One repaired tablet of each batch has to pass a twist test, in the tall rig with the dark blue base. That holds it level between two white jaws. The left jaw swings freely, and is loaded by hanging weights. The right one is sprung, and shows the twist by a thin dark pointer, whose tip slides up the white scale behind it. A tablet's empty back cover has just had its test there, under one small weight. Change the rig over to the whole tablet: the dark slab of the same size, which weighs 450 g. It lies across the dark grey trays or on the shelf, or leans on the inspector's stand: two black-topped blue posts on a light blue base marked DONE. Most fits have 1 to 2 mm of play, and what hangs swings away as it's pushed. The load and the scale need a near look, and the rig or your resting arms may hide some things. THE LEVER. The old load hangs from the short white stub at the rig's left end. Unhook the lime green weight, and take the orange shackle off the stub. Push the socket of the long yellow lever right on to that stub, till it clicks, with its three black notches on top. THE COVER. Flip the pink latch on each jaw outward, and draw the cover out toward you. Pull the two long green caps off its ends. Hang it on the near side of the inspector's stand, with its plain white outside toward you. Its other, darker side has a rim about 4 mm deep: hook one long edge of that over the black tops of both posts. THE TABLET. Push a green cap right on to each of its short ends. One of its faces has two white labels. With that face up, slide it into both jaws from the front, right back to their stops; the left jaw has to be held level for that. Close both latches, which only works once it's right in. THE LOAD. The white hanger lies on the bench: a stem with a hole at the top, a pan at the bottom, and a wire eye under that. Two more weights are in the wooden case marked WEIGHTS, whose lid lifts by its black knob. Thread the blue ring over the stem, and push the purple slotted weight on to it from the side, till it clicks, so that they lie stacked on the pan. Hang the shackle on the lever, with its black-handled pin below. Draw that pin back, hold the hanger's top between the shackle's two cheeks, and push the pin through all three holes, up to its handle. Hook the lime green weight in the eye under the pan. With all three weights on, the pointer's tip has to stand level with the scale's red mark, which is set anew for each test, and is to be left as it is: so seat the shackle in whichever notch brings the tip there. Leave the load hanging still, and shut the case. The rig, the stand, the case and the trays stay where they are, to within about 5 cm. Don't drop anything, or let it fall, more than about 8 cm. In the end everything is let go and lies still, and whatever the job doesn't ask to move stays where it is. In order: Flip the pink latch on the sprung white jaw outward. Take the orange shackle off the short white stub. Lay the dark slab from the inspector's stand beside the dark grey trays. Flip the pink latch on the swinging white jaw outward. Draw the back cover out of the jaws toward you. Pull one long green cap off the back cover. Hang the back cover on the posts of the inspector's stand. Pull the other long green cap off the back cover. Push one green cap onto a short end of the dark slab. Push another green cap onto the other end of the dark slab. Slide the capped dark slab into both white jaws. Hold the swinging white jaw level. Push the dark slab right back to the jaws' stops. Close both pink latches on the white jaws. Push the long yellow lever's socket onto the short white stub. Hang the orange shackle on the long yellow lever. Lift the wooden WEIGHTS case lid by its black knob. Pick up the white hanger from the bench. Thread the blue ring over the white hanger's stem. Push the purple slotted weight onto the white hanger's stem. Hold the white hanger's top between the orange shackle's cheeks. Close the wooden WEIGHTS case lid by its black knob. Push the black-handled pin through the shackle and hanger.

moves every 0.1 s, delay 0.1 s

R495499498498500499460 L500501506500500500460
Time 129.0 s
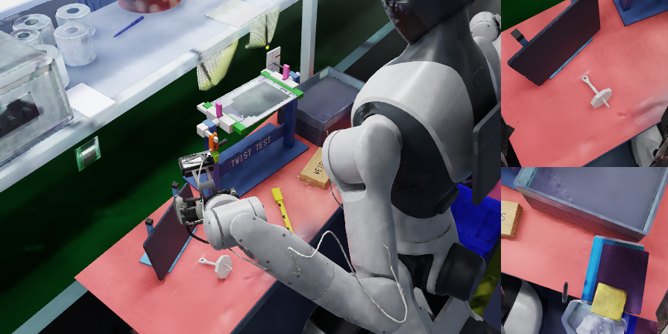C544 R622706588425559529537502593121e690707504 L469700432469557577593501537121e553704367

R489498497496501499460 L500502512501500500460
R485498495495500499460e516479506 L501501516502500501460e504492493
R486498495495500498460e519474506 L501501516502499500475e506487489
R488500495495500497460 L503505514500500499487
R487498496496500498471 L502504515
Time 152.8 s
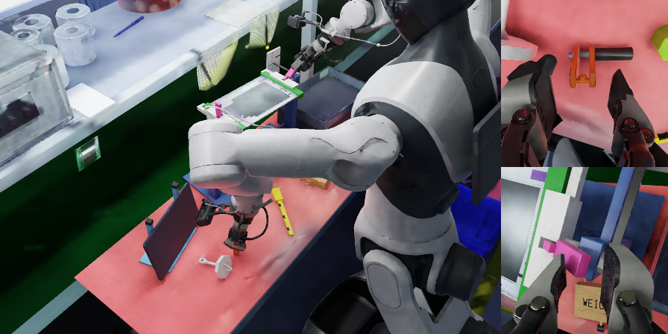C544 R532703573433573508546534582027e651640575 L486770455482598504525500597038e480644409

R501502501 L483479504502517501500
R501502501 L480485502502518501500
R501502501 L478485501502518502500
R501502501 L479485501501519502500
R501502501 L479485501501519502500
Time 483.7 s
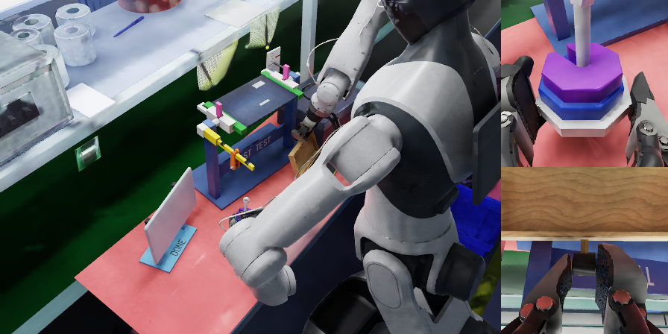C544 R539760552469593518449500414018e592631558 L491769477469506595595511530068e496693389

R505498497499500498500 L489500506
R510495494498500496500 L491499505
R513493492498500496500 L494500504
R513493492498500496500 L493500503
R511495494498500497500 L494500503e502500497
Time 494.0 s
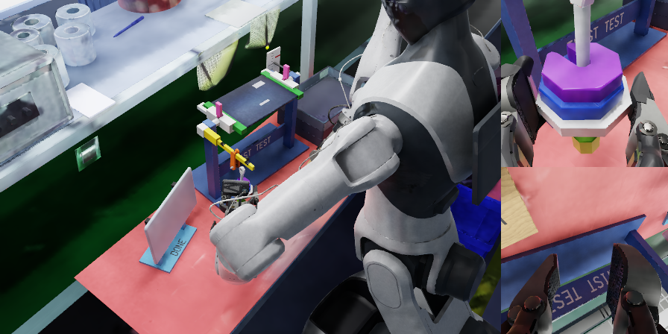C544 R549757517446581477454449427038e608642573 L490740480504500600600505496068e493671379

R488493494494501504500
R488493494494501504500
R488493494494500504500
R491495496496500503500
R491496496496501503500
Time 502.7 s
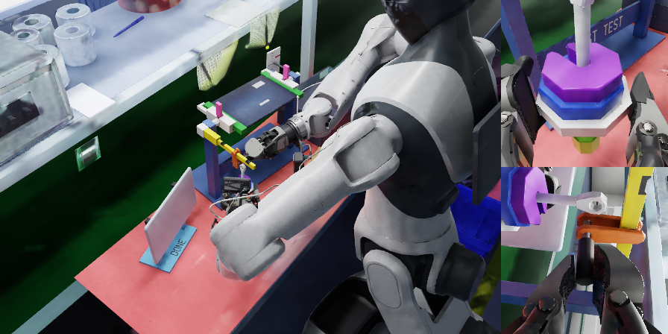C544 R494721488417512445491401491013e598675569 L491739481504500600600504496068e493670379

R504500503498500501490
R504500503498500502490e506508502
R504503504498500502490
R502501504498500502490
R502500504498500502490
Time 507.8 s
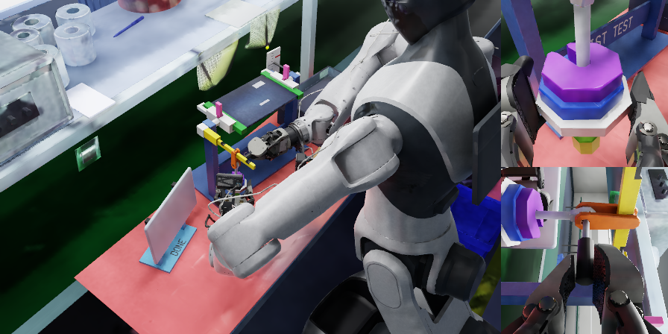C544 R496722490417500444500400500013e601682569 L486740486504499600600505496068e492673382

R497501497
R497501497
R498501497
R498501497499500501490
R497501497
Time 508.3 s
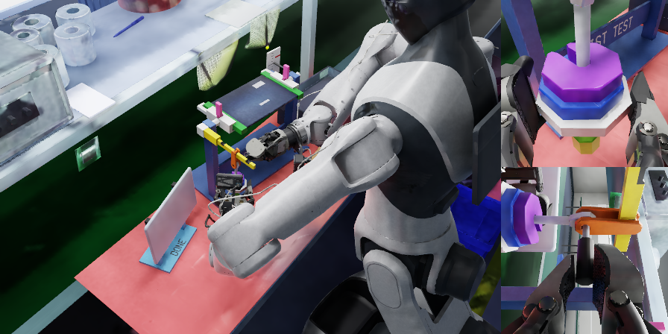C544 R495722489417500444500400500013e600682568 L486740486504499600600505496068e492673382

R497501497
R498501497
R498501497499500501490
R498501496
R497501496498500501490
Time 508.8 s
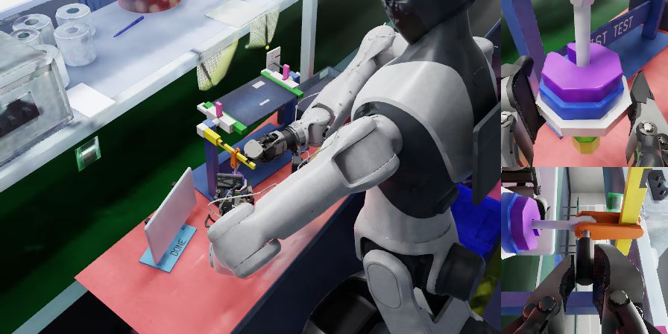C544 R493722488417498445502400501013e598684567 L486740486504500600600505496068e492673382

R497500496
R498500496
R498500496499500501490
R498500496
R498501496498500502490
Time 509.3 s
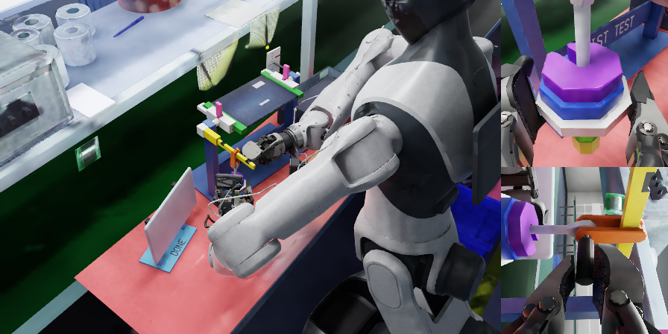C544 R492722487417496445503400503013e597685565 L486741486503500600600505497068e492673382

R497500496
R498501496
R498500496499499501490
R497500495 L502500501
R497500494498500501490 L502500501
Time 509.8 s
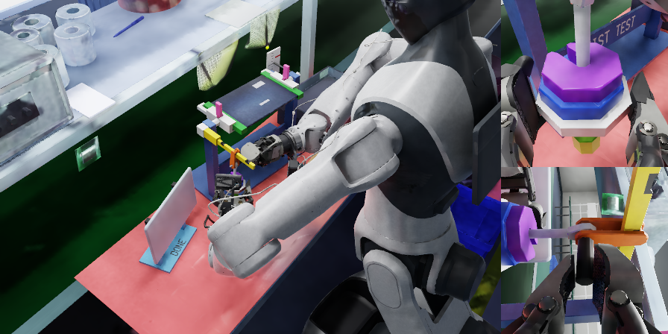C544 R491722486417492445506400505013e596687564 L485741486503500600600505497068e492673382

R497500494e499509495 L503499501
R500500500 L504499502
R500500500 L505499502
L505499502
L505499501
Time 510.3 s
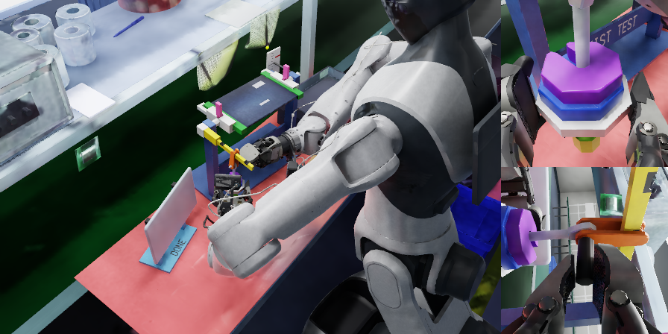C544 R490723485417491445507400507013e596689563 L485741486502500600600505498068e492673382

L505499501
R500500499500500500522 L505499501
R500500499500500500522 L505499501
R500501499500500500517 L503500501
hold
hold
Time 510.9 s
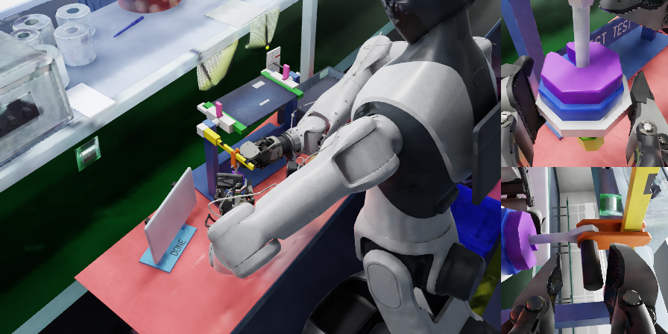C544 R490722485417491445507400507033e596689563 L486740486504499600600505496068e492673382

hold
hold
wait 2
R505500504
R510501507
R512502511
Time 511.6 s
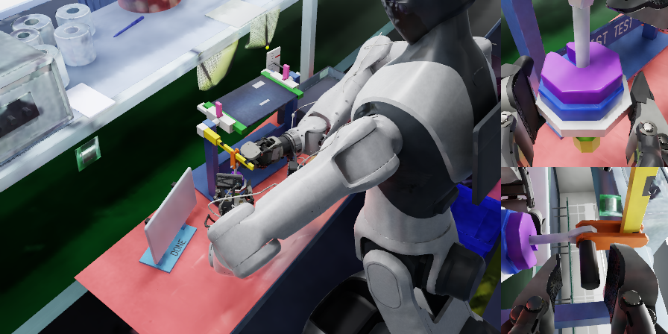C544 R491722485417490445507400507034e597689563 L486740486504500600600505496068e492673382

R512502511
R513501511
R513502511
R513502512
R510502509
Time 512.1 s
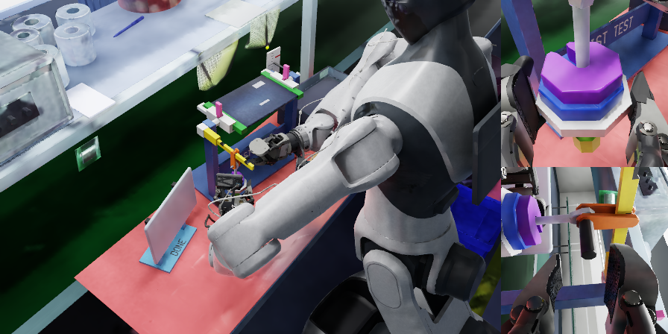C544 R497723489417490445507400507034e602688567 L486740486504500600600505496068e492673382

R510500510501501499500 L500501500
R511498511e516499508 L500502501
R511498513501502499500e518499509 L501503501
R510497513 L501503500
R511497512500502499500 L500503500500500499490
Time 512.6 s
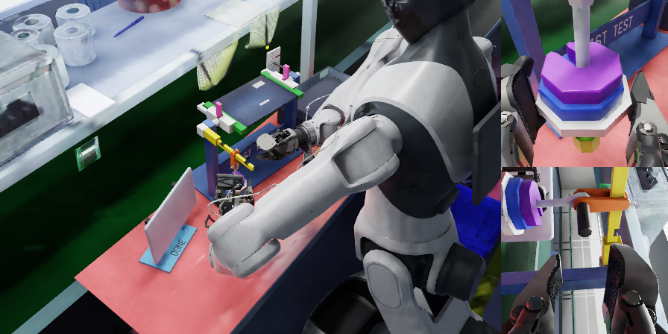C544 R502723494416492446506400505034e608687570 L486741486504499600600505496068e492674382

R511497513501502499500 L500503500
R511498512 L501503501
R509499510501501499500 L501503501
R509499510501501498500 L500503500
R510498511 L500503500
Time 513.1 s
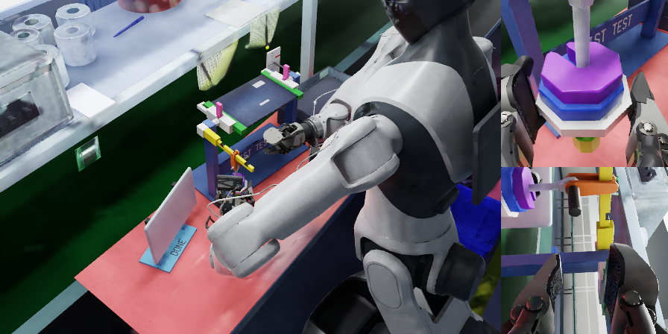C544 R507721498415493448505400505034e614685573 L487742487504499600600504496068e492675383

R511497513501502499500 L500503500499500500490
R511498513 L500504500
R511497512501502498500 L500504500
R511497512e520498505 L501504501
R511497512500502499500e521499504 L501504501
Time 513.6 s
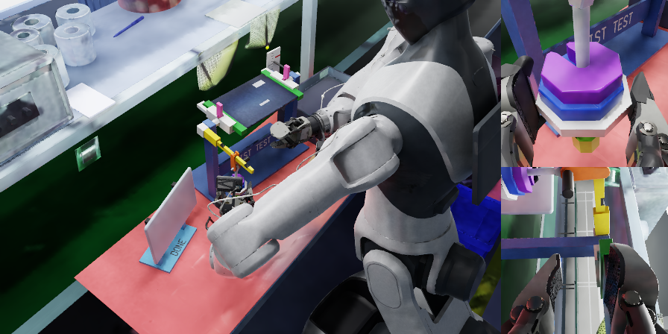C544 R511720503413496450502400503034e621682576 L486743487504500600600504496068e492675383

R509498511 L501504500
R509498510500501499500 L501504500499500500490
R510497511501501499500 L501504500
R511497513501502498500 L501505500
R511497512 L500505500
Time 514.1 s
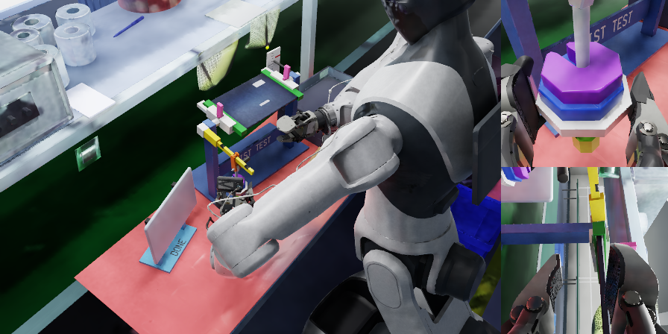C544 R517718508412498452501400502034e629680578 L487744487504500600600503496068e491676384

R511497512500502499500 L501505500498500499490
R511498512 L501505500
R512498512501502498500 L501505500
R509498510 L501505499
R509497510 L501504499
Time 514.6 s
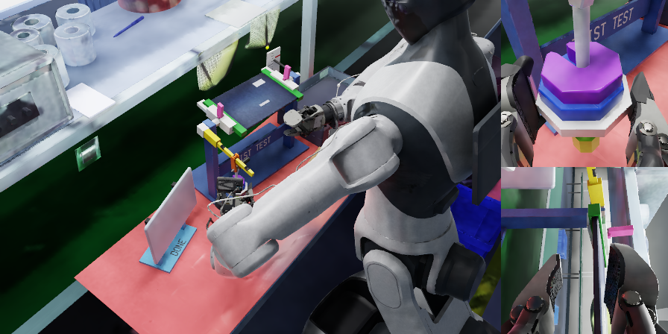C544 R522717514411501455499400501034e637677579 L487746488504501600600503496068e491677385

R510497511501501499500e520498499 L501503499
R511497513e522498499 L501503499
R511495512500502499500 L501503499
R511497512 L501503499
R511496512500502499500 L501502500
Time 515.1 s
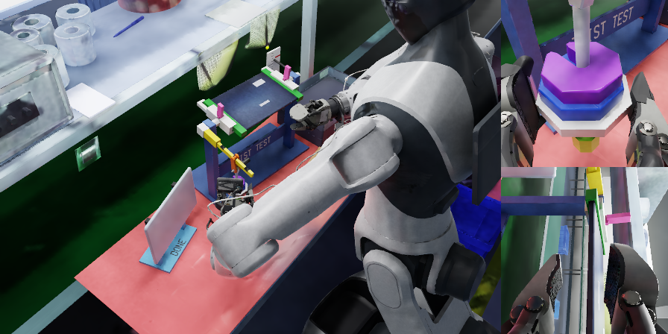C544 R527715518410503456497400500034e645675578 L487746487504501600600502496068e491677385

R511497513
R509497509501502499500
R509498510 L500500500500500500519
R510497510500501499500 L500500500500500500519
R511497512500502498500 L500500500500500500515
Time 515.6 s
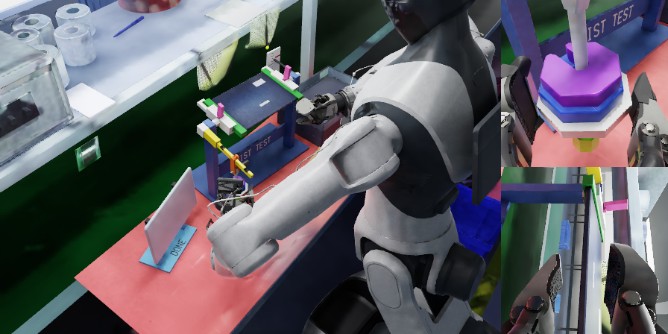C544 R531714522409504458496400499034e652673577 L487746487504501600600503496071e491677385

R511497512
R511496512501502499500
R511497512
R512496511500502499500
R509498510
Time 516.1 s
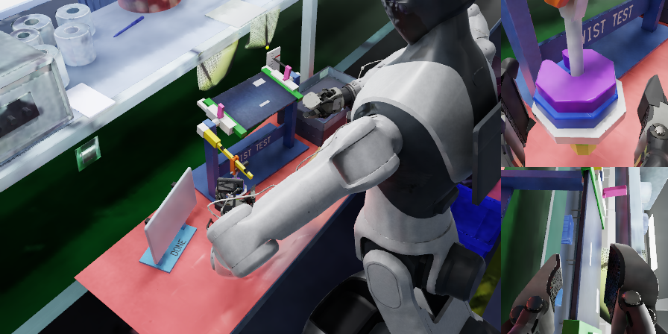C544 R536712528408507461493400498034e661670575 L487746487504501600600503496086e491677385

R509497510500501499500
R510497511501501499500
R511496512501502499500
R511497512500502499500
R511496512500502499500
